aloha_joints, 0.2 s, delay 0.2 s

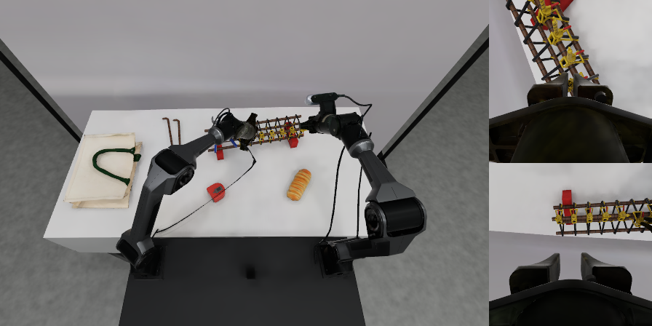R joints 5 86 -69 0 41 0, 395 -246 323, 63 7 -78, -12 99 0, 24. L joints -39 132 -106 5 34 -107, 464 -50 175, 48 -36 -80, -74 31 -59, 6. Camera -161 3 1003, 51 -1 -86, -1 -100 1
[-0.688, 2.302, -1.858, 0.095, 0.601, -1.873, 0.06, 0.091, 1.496, -1.212, 0.006, 0.708, 0.002, 0.24]

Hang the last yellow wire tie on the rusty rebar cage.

[-0.682, 2.335, -1.839, 0.106, 0.562, -1.879, 0.00, 0.091, 1.496, -1.212, 0.006, 0.708, 0.002, 0.26]
